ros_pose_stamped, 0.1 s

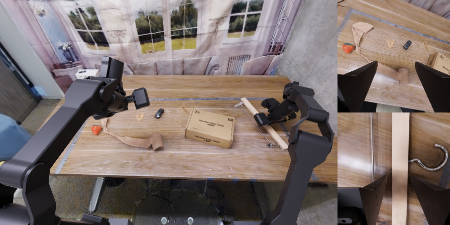R 483 -442 20, 23 6 -97, 27 -96 0, 46. L 377 197 238, 62 -2 -78, 19 -96 18, 70. Camera -47 26 653, 69 3 -72, 2 -100 -2
right_pose: {position: {x: 0.4833, y: -0.4423, z: 0.0198}, orientation: {x: -0.984, y: -0.133, z: -0.120, w: 0.016}}
right_gripper: {position: 0.0457}
left_pose: {position: {x: 0.3772, y: 0.1966, z: 0.2382}, orientation: {x: 0.936, y: 0.121, z: 0.327, w: 0.055}}
left_gripper: {position: 0.0703}

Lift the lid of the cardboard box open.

right_pose: {position: {x: 0.4729, y: -0.4371, z: 0.0506}, orientation: {x: -0.984, y: -0.131, z: -0.119, w: 0.016}}
right_gripper: {position: 0.0454}
left_pose: {position: {x: 0.3987, y: 0.1561, z: 0.2199}, orientation: {x: 0.936, y: 0.208, z: 0.267, w: 0.095}}
left_gripper: {position: 0.0715}
